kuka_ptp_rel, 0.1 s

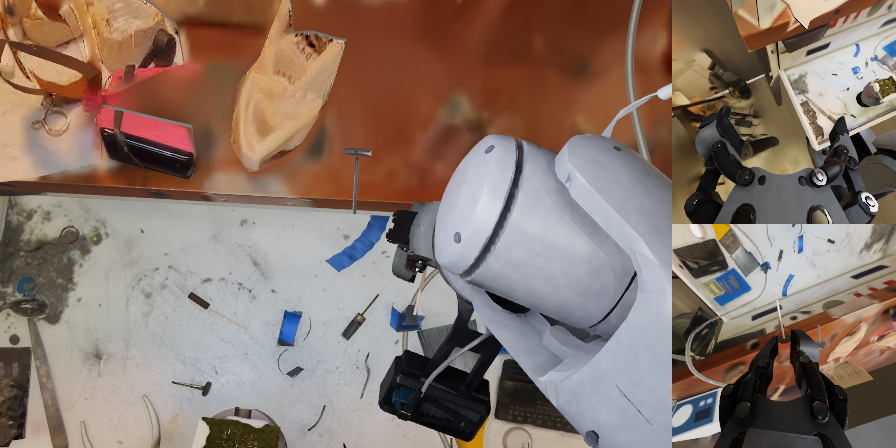R joints 52 -44 -41 -104 -115 -51 -47, 420 -181 341, 11 23 -97, 23 94 25, 16. L joints 122 -64 -163 -130 -2 -40 -81, 252 442 358, 74 -31 -60, -38 -92 0, 121. Camera 305 -179 998, 20 11 -97, 9 -99 -9

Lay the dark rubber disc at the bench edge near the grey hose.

R: PTP_REL {A1 0.15, A2 -2.88, A3 -1.84, A4 4.46, A5 -1.94, A6 2.62, A7 -4.22}
R: GRIP(0.0)
